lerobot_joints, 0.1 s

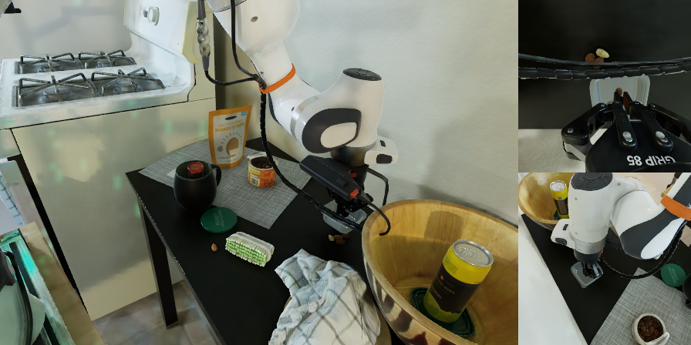R joints -13 43 -3 -102 9 154 -13, 661 -186 32, 13 -1 -99, 17 99 1, 13. Camera 95 -437 502, 61 58 -54, 71 -70 5
{"j1.pos": -12.5, "j2.pos": 42.8, "j3.pos": -3.4, "j4.pos": -102.5, "j5.pos": 8.8, "j6.pos": 153.9, "j7.pos": -13.4, "grip.pos": 15}

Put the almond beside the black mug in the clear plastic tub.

{"j1.pos": -12.9, "j2.pos": 43.2, "j3.pos": -3.2, "j4.pos": -101.5, "j5.pos": 8.9, "j6.pos": 152.5, "j7.pos": -13.7, "grip.pos": 0}
